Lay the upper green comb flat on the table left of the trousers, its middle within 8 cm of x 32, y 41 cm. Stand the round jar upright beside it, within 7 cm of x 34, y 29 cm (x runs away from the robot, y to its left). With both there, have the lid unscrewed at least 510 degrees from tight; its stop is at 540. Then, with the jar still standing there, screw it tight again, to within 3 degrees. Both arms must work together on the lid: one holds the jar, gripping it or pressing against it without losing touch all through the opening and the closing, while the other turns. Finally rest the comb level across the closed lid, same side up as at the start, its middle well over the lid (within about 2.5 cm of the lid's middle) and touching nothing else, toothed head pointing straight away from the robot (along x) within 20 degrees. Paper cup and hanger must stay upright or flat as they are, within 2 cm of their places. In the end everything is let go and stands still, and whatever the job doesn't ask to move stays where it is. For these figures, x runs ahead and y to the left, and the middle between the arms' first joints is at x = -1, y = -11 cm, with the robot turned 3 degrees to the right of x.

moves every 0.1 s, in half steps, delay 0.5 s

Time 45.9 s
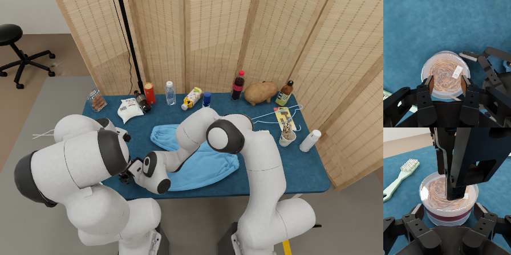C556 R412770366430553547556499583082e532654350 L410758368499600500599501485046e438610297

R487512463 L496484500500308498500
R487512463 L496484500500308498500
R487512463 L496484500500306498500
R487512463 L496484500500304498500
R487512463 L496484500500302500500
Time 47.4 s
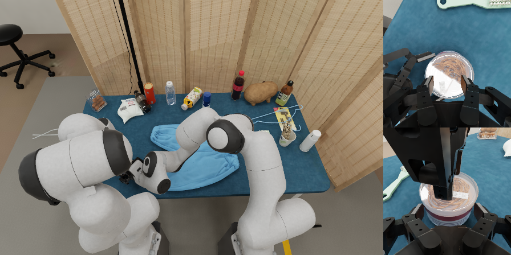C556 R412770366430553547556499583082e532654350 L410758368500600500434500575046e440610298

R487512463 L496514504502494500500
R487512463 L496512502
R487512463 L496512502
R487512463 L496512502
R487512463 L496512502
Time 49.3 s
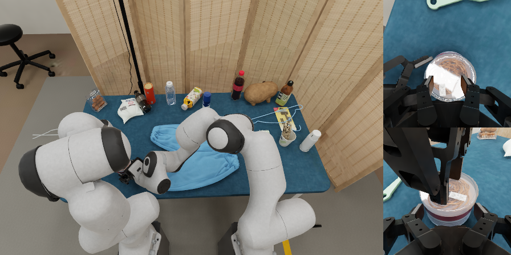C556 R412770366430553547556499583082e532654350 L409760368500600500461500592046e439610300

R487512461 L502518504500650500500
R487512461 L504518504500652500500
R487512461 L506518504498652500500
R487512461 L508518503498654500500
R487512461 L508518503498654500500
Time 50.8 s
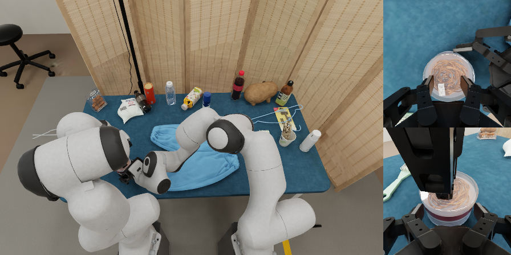C556 R412770366430553547556499583082e532654350 L408760369499600502558502418046e438610300

R487512461 L503518490494564500500
R487512461 L503518490494530500500
R487512461 L503518490494514500500
R487512461 L503518490494508500500
R487512461 L503518490494504498500
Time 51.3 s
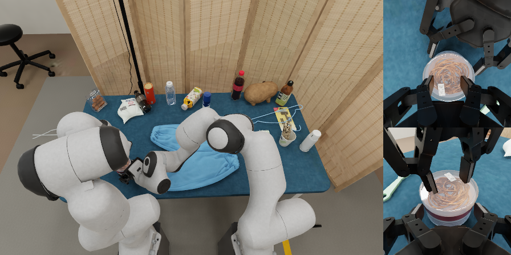C556 R412770366430553547556499583082e532654350 L409760369499600502469502405046e438610301

R487512461 L503518490496504498500
R487512461 L503518490496504498500
R487512461 L503516490494516498500
R487512461 L503514490494530498500
R487512461 L503514490494542498500
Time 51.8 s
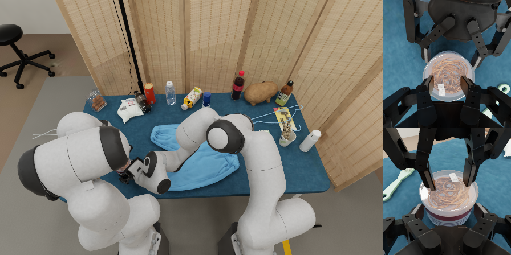C556 R412770366430553547556499583082e532654350 L409760369499600502458502409046e438610301

R487512461 L501512490494546500500
R487512461 L501510490494548500500
R487512461 L501508490494548500500
R487512461 L501508490494550500500
R487512461 L501506490494550500500
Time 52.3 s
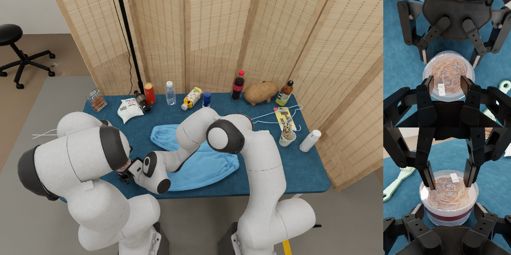C556 R412770366430553547556499583082e532654350 L409760369499600502448501415046e438610301

R487512461 L501504490496544500500
R487512461 L499500490496538500500
R487512461 L499498488494536498500
R487512461 L499496488494534498500
R487512461 L499486488496532498500
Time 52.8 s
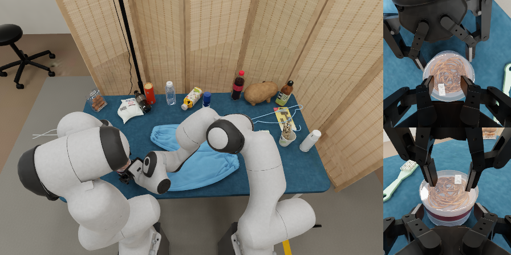C556 R412770366430553547556499583082e532654350 L409760369499600502424501435046e438610301

R487512461 L499478488496530500500
R487512461 L499462490496524500500
R487512461 L497446492498520500500
R487512461 L478444492498508500500
R487512461 L458448493500500500500
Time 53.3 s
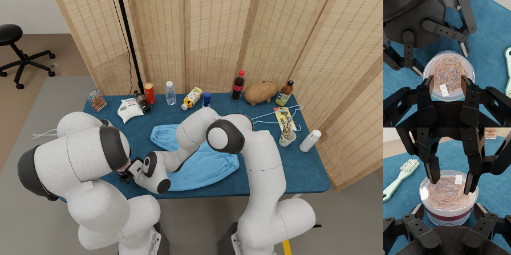C556 R412770366430553547556499583082e532654350 L409760369500600502412500453046e438610300

R487512461 L435458489500490500500
R487512461 L415466486500484500500
R487512461 L401474483498482500505
R487512461 L395478483498480502505
R487512461 L395488485498480502506
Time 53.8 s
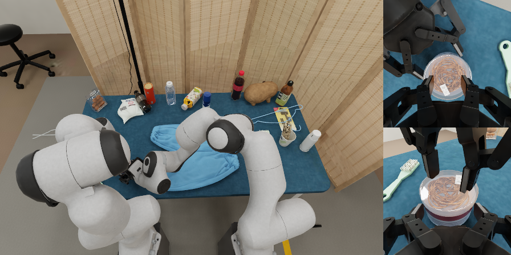C556 R412770366430553547556499583082e532654350 L408756368500600500408500462046e439610297

R487512461 L395496487496480500500
R487512461 L397510487496480500500
R487512461 L401518489494480500500
R487512461 L424518495494486500500
R487512461 L432518497496488500500
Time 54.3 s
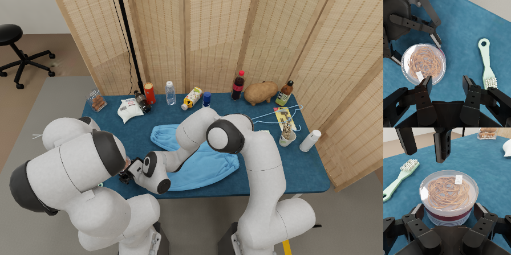C556 R412770366430553547556499583082e532654350 L392752366500600502413501450051e437610295

R487512461 L440518500498490500500
R487512461 L444514500498490500500
R487512461 L448512500500490500500
R487512461 L460508503500492498500
R487512461 L464506505502494498506
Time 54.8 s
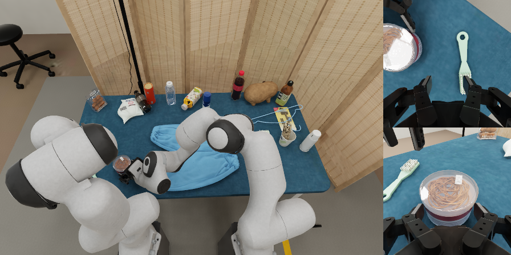C556 R412770366430553547556499583082e532654350 L378754363500600501420500440052e432611299

R487512461 L468504506502494498506
R487512461 L468502504502494500505
R487512461 L468502504502494500500
R487512461 L468504504502494500500
R487512461 L468504504502494500500
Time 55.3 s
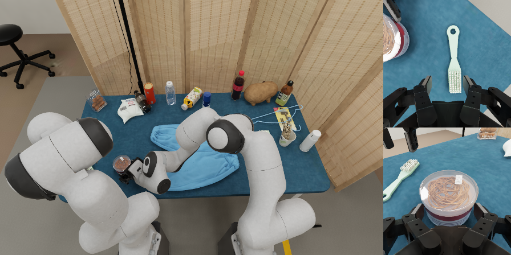C556 R412770366430553547556499583082e532654350 L371757362500600499423499436053e428613304

R487512461 L474502504
R487512461 L477500506
R487512461 L483498507
R487512461 L485496507
R487512461 L485496507
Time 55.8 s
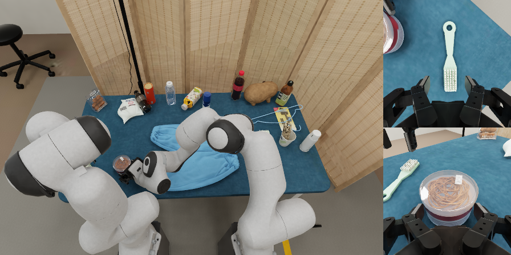C556 R412770366430553547556499583082e532654350 L368758362500600499425499434058e426613305

R487512461 L485496507
R487512461 L488498505
R487512461 L492500503
R487512461
R487512461
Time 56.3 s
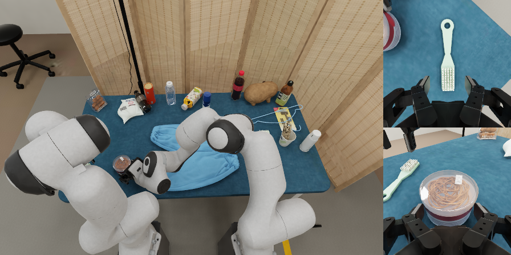C556 R412770366430553547556499583082e532654350 L367758362500600499426499433058e425614306

R487512461
R487512461
R487512461
R487512461
R487512461
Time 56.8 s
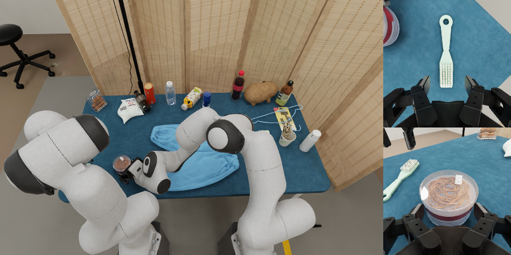C556 R412770366430553547556499583082e532654350 L365758362500600500426500433058e425614307

R487512461
R487512461
R487512461
R487512461 L500514498
R487512461 L502532498
R487512461 L504550496
R487512461 L504560494
R487512461 L504560494
R487512461 L504544494
R487512461 L502534496
R487512461 L500524498
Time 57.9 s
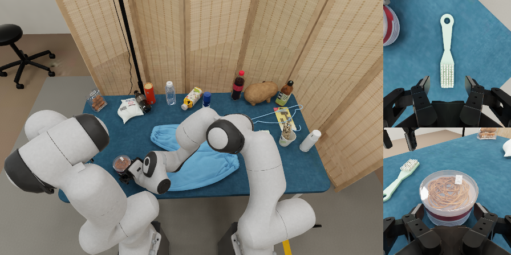C556 R412770366430553547556499583082e532654350 L365760363500600500426500433058e424615309

R487512461 L498520500
R487512461 L498518500
R487512461 L498520502
R487512461 L498522502
R487512461 L498522502
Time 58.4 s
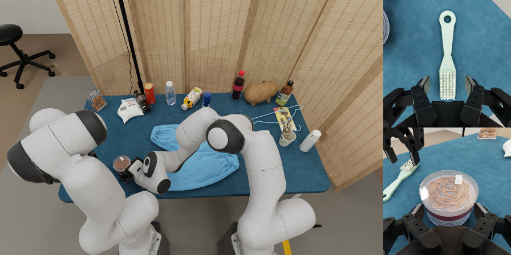C556 R412770366430553547556499583082e532654350 L366769362500600500426500433058e420618314

R487512461 L498516502
R487512461 L496510502
R487512461 L496504504
R487512461 L496502504
R487512461 L498502504502500500460
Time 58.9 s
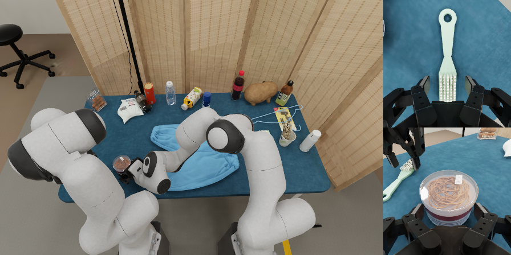C556 R412770366430553547556499583082e532654350 L366772362500600500426500433058e418620316

R487512461 L498502502500500500460
R487512461 L498502502500500500460
R487512461 L498502500500500500460
R487512461 L498502500500500500471
R487512461 L500502500500500500471
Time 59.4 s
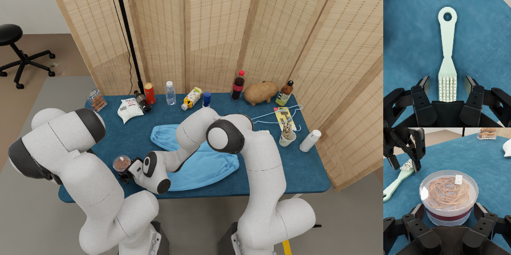C556 R412770366430553547556499583082e532654350 L366773362500600500426500432057e418620317

R487512461 L500502500500500500471
R487512461
R487512461
R487512461
R487512461
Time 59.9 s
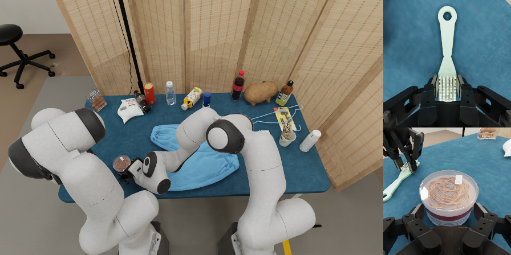C556 R412770366430553547556499583082e532654350 L366773362500600500426500433030e418620316

R487512461
R487512461
R487512461
R487512461
R487512461
R487512461
R487512461
R487512461
R487512461 L500472500
R487512461 L500442500
R487512461 L502398500
R487512461 L508354497
R487512461 L534348500498508500490
R487512461 L564360505498514500490
R487512461 L592402506498520500490
R487512461 L610444504498524500490
R487512461 L618474500496526500490
R487512461 L618486500496528502490
R487512461 L612486502496530502490
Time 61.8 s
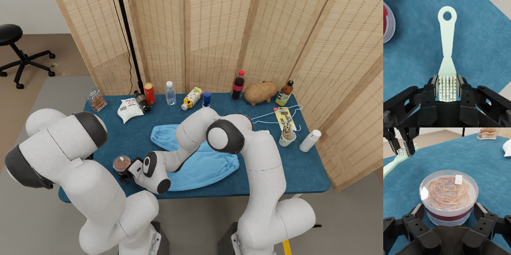C556 R412770366430553547556499583082e532654350 L365757366500600501423501436030e424615309

R487512461 L606482503498530504490
R487512461 L602480505500530504490
R487512461 L600478505500532504490
R487512461 L573478495502524504490
R487512461 L565478493502522504490
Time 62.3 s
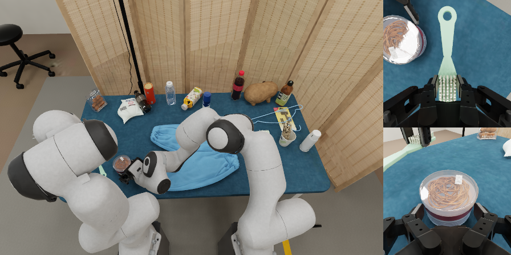C556 R412770366430553547556499583082e532654350 L383753371502600500413502450030e432611302

R487512461 L557480490502522504490
R487512461 L557482490502522504490
R487512461 L545482489502516504490
R487512461 L535490486502514504490
R487512461 L527498484502514504490
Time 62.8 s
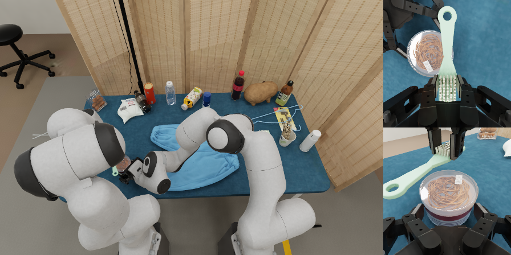C556 R412770366430553547556499583082e532654350 L399753376502600500406502465030e436611301

R487512461 L523502482502514504490
R487512461 L519502481500512504490
R487512461 L515504483500512504490
R487512461 L511508485500512502490
R487512461 L509510485500512502490
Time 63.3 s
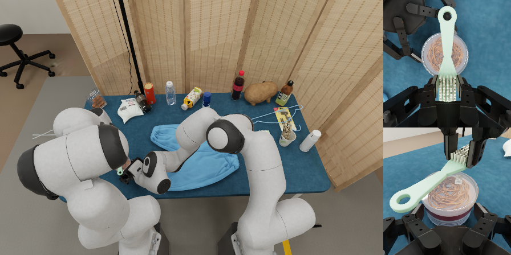C556 R412770366430553547556499583082e532654350 L405754377502600500403502474030e437611301

R487512461 L509514485498512502490
R487512461 L511514487498512502490
R487512461 L511510487498510502490
R487512461 L509508487498506502490
R487512461 L509506485
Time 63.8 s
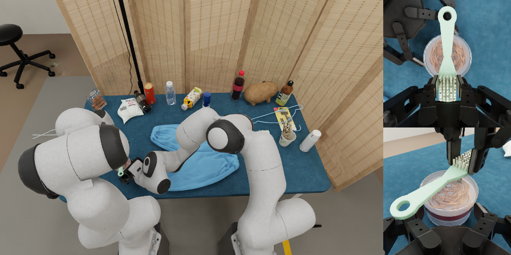C556 R412770366430553547556499583082e532654350 L407756377501600501402501481030e437611302

R487512461 L507504484
R487512461 L507504484
R487512461496496498490 L507504484
R487512461 L507504484
R487512461 L507504484
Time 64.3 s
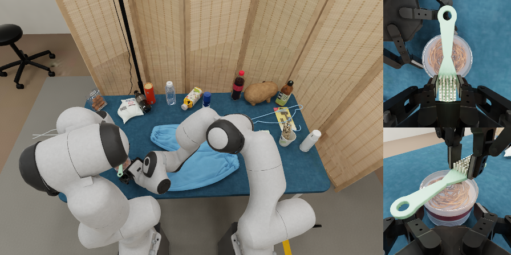C556 R412770366430553547556499583082e532654350 L407757377501600501401501485030e437611303

R487512461 L505504484
R487512461 L503502484
R487512461 L503502484
R487512461 L503502486
R487512461 L503502486
R487512461 L503502486
R491512459 L503500486
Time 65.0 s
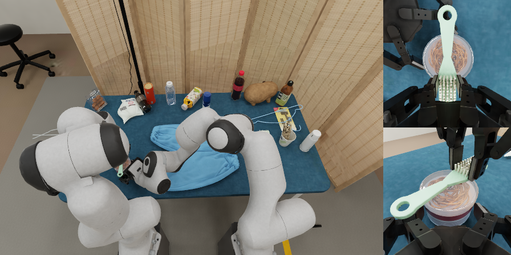C556 R412770366430553547556499583082e532654350 L408757377500600501401500487030e437611303

R493512457 L503498488
R493512457496496498514 L503498488
R493512457 L505496490
R493512457 L505496490
R493510457 L505496492
R487494459 L500490502
R482480469 L500490502
R485474479 L500490502
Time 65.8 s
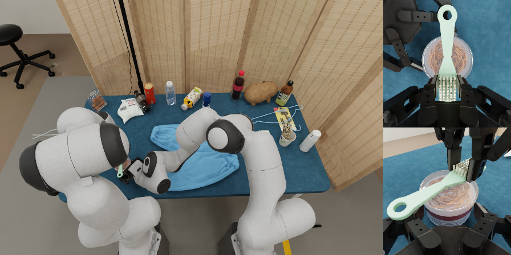C556 R412770366430553547556499583085e532655350 L408758376500600500401500487030e437611303

R491474489 L498490502
R498478502 L498490502
R503482508 L498490502
R522484500 L498492504
R537488487 L498494504
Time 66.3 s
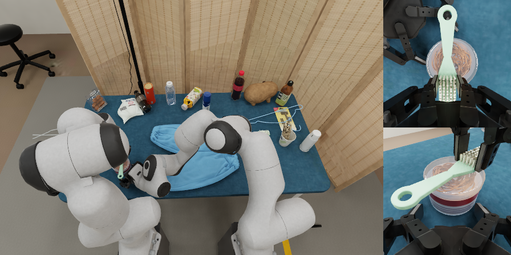C556 R412774361430555545554500584085e531656350 L409758375500600500401500486030e437611303

R560488468 L498496502504500500490
R579488457 L498500502508500503490
R583470458 L500502502510500503490
R577456463 L500504502512500503490
R564446470 L500504500512500501490
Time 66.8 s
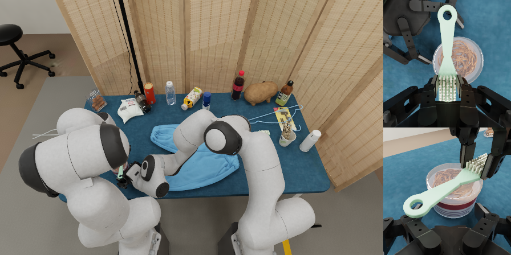C556 R411771361429554545553499585085e531654349 L408757375500600500401500485030e437611302

R552452480 L500504500510502501490
R541458485 L502504502510502501490
R535466486 L502502504510502501490
R531472488 L502502504510502499490
R527478488 L502502500508502499490
